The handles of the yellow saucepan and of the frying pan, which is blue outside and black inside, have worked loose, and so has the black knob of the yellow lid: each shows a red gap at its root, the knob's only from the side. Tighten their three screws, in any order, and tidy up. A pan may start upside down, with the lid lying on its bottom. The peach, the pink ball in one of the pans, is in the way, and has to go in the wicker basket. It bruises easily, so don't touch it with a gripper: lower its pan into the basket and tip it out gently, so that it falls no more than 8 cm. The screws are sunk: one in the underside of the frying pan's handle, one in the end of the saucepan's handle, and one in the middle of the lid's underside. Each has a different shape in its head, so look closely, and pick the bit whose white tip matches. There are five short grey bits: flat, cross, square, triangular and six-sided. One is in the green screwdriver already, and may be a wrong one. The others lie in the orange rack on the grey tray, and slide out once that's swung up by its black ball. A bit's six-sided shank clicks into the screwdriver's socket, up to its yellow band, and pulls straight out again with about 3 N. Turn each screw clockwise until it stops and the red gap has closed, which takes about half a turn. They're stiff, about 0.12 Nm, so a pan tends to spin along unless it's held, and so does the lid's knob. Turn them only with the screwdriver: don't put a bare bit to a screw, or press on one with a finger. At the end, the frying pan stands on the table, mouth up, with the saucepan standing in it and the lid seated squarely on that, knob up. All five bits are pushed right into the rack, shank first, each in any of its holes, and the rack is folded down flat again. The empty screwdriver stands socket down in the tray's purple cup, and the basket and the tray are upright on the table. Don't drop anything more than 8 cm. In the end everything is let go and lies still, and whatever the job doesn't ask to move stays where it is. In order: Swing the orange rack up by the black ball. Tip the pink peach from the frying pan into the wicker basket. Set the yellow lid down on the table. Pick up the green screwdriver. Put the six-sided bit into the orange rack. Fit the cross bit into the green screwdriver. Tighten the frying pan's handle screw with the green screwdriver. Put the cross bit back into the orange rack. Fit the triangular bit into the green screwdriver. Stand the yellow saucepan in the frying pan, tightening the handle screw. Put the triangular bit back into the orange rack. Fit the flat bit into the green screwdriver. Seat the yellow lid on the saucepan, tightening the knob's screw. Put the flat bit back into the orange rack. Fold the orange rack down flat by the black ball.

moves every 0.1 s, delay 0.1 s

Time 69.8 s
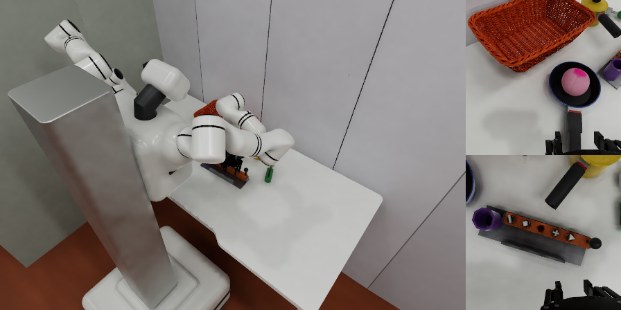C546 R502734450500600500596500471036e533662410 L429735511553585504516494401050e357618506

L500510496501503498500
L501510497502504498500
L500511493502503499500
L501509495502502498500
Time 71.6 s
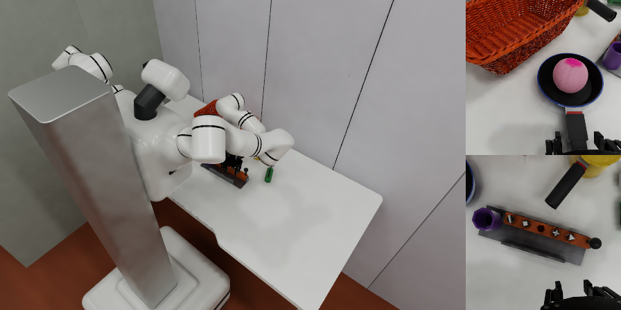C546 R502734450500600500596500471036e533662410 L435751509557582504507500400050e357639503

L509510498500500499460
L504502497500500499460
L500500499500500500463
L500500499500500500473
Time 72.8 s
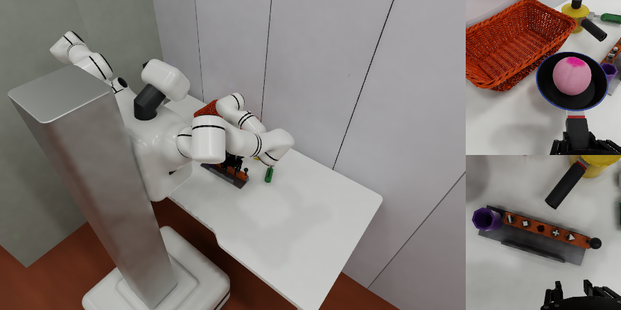C546 R502734450500600500596500471036e533662410 L437735508558582504506500400028e358625507

hold
hold
hold
R511499510502499505500 L503488501499499500490
R521498521503497509500 L507476503499497500490
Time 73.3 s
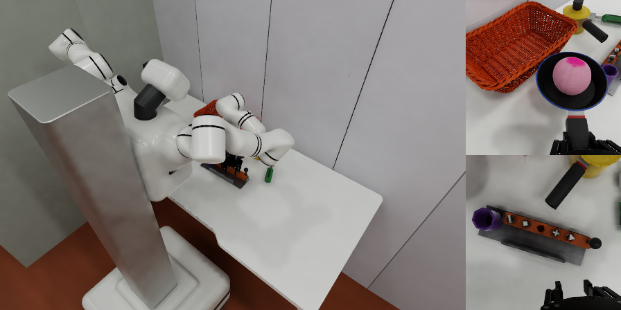C546 R502734451496600501596504474036e535661409 L437734508557582504508499400028e359621508

R530497525503499509500 L510470506500497500490
R517497514502500506500 L505482506
R517496515502499506500 L512492507500495500490
R521496521503496509500 L520496506498490500490
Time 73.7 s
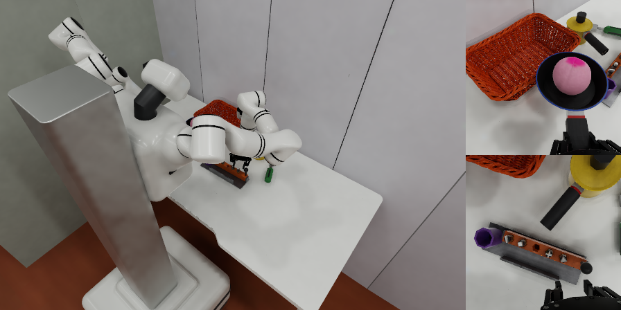C546 R512733460483598504596517478036e538657407 L441726511556582508516498401028e364614511

R528494527504498510500 L529493506498489499490
R516495516502499506500 L518495503499494500490
R516493517503499506500 L518496503499494500490
R520492523504496509500 L521498505498489500490
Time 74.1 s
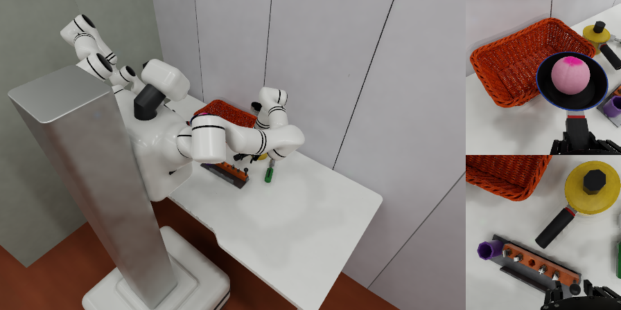C546 R518731466473596507594528483036e539654410 L448725513555583512527496404028e371614515

R527491527504498510500 L527496504498488499490
R514493518503499506500 L516498500498494499490
R502495509 L521497499498491500490
R498498503 L530497502497484500490
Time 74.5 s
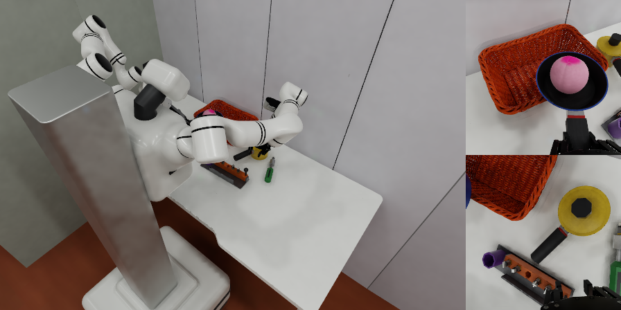C546 R525729473465593509592536486036e538649416 L456724515552583519543493410028e382617518

R500499502 L539495495496484499490
R500499502 L536496492496483500490
R500499502 L535496489496483500490
L534497486496483500490
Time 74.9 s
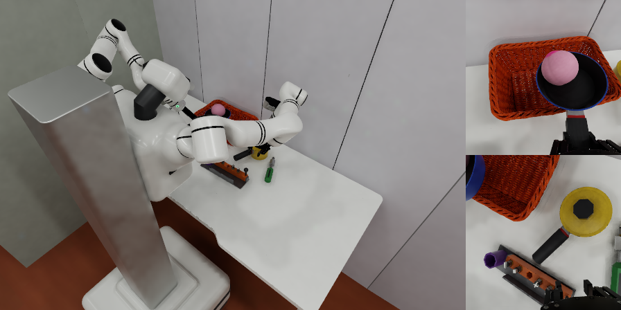C546 R525729473465593510592536486036e538649416 L470722513546584527566488426028e399622520

L532498484496483500490
L532497483497483500490
L531499484495484499490
L530500484493485498490
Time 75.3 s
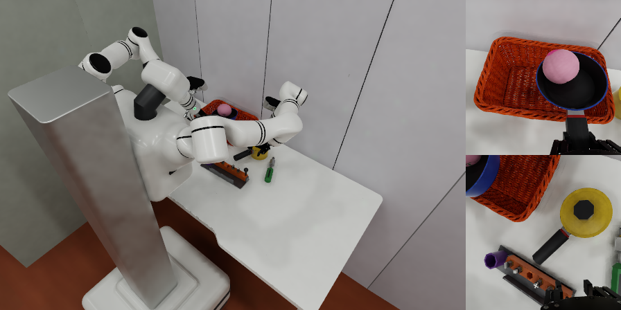C546 R525729473465593510592536486036e538649416 L483721508539586533583483447028e416628517

L523504491490487496490
L519508495488489494490
L512511502487489492490
L511511502486491491490
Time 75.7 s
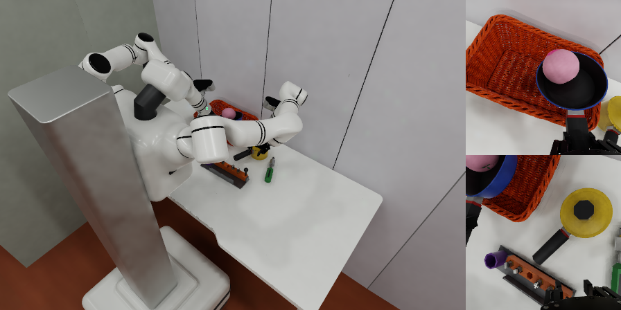C546 R525729473465593510592536486036e538649416 L492724505541588525588468466028e418633516

L508510506485492490490
L508508508486492490490
L503505509487493490490
L500501508488495489490
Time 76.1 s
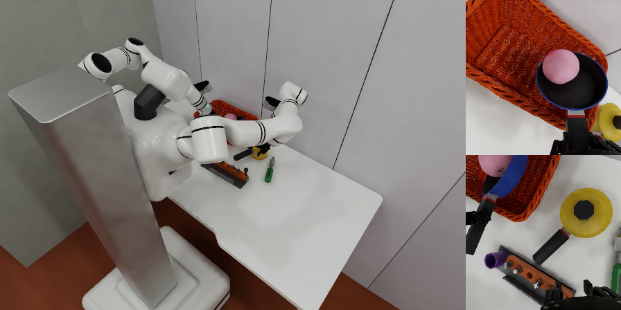C546 R525729473465593510592536486036e538649416 L495727507554584510584448485028e405638518

L496498510489495490490
L495497511490495490490
L496495511490495489490
L494496511490495489490
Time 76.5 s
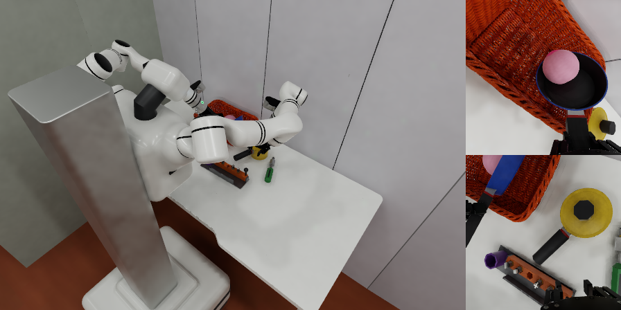C546 R525729473465593510592536486036e538649416 L494726510564577503577436498028e394639518

L494496511490495489490
L495496510490495489490
L496494511490496488490
L497493511490496488490e517474507
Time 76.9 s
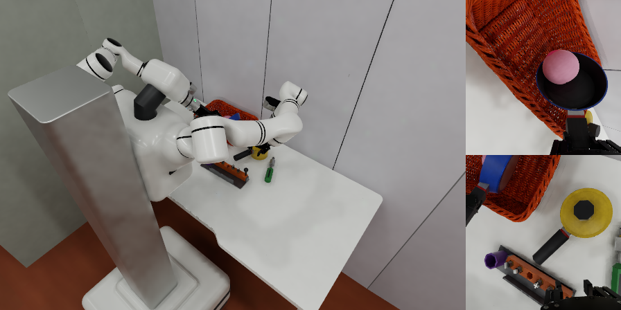C546 R525729473465593510592536486036e538649416 L490727512574567495567427513028e389636518

L503486515491495487490
L504487509491497487490
L498493507491498489490
L498494506491497489490
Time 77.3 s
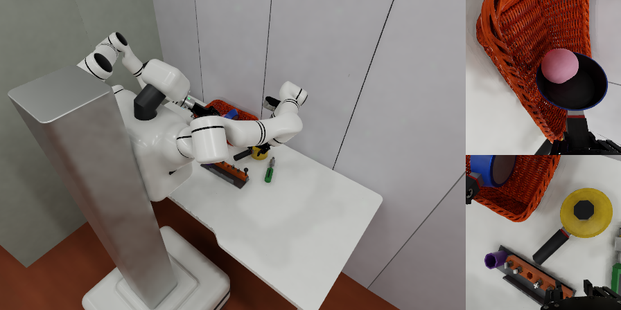C546 R525729473465593510592536486036e538649416 L489722519586550492550419530028e392634519

L499497502495498493490
L498498501495499494490
L498496503493498492490
L497498504494498493490
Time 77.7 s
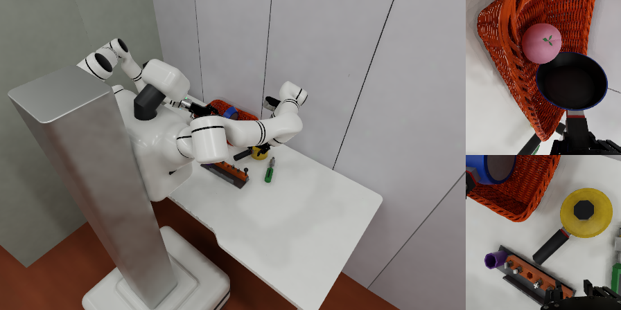C546 R525729473465593510592536486036e538649416 L488721521591541492541417538028e391639518

L498498501494499493490
L498497503493498493490
L497498503493498493490
L499499501496499495490
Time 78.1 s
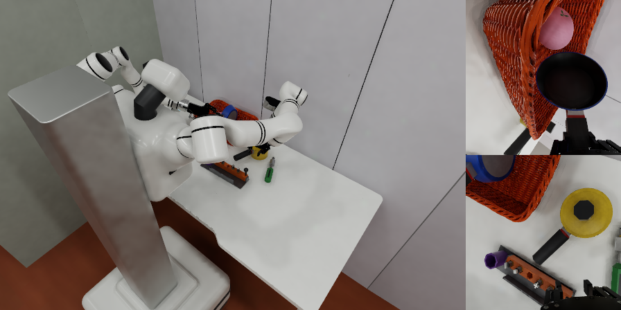C546 R525729473465593510592536486036e538649416 L487720523595531491531418547028e391645516

L500500498
L501499497
hold
hold
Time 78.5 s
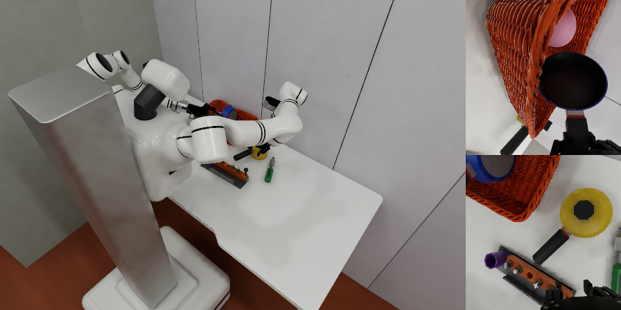C546 R525729473465593510592536486036e538649416 L487720523595530491531418548028e391645516

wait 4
R504498512501503494514 L502492496505502506490
R508496524503505488514 L505485491511504511490
R509495530505504486508 L507478495513504512490
R510496528505505486500 L504481497513504513490
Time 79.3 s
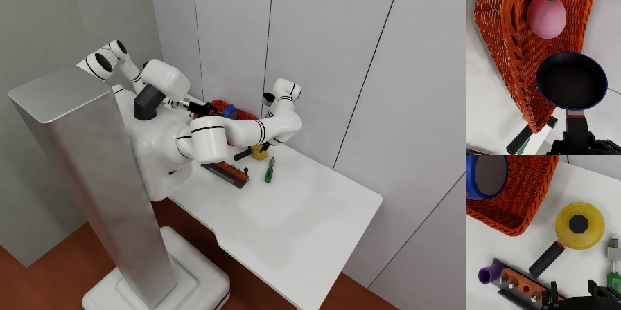C546 R528728481478596515595525480050e537648417 L489716518590543491543417536028e390634519

R510496528505505486500 L502483495513506512490
R509496529505504486500 L501484494514507510490
R509495529505504485500 L496489493514509507490
R509495530505504485500 L492493492513511504490
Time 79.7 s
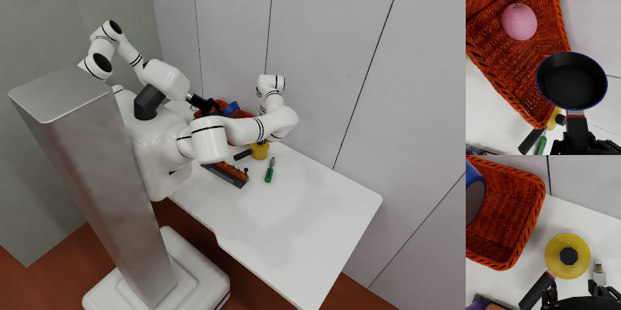C546 R533726493500597523596506473050e535648421 L489710514582557491557419515028e390620520

R504497518503502492500 L488500492513513502490
R499498506 L487502491512514500490
L485504491512514498490
R502500499 L486504492511514497490
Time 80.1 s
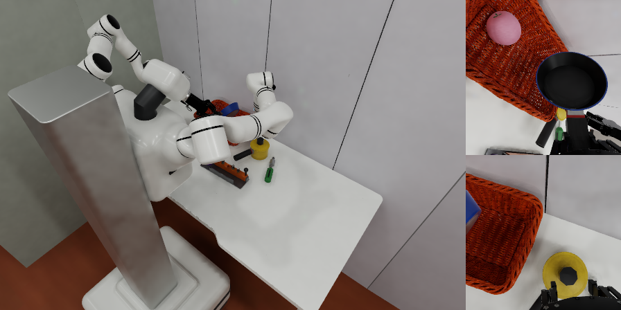C546 R533726498507596525596501472050e533647424 L484710510580559485557419487028e389616520

R502500499 L483508492510514498490
R502500499 L484507492511515497490
L484506491510515497490
L484507490510514498490
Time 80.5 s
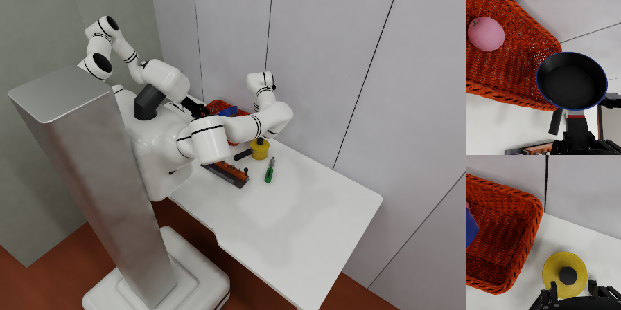C546 R533726497507597525596500472050e533647424 L477713507578559477549421463028e387617520

L486506489510515497490
L486507489510515497490
L487508489510514498490
L488508487510514498490
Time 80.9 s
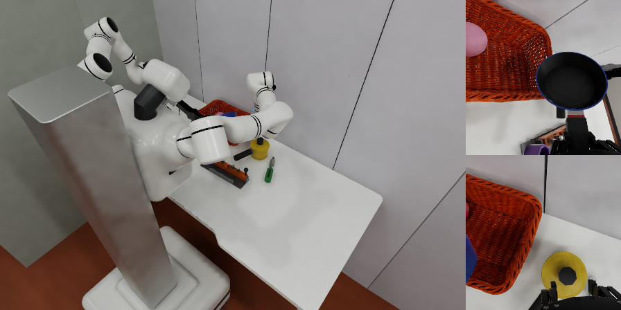C546 R534725497507596525596500472050e533647424 L471716501574560469533428440028e387618520

L490508487510515497490
L491509485510515497490
L493509483510514498490
L495509482510514498490
